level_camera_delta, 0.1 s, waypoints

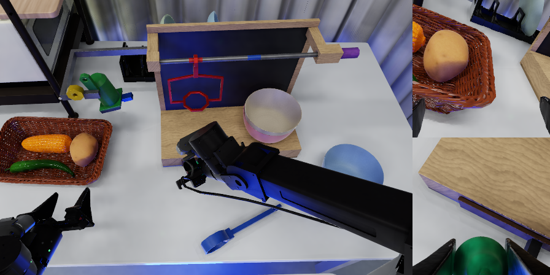R 5 601 321, -31 81 51, 85 -1 53, 37. L -282 593 231, 14 24 96, 91 -41 -3, 88. Camera 699, 2 84 55, 100 -3 0

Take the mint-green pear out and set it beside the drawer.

R490505498502506502490
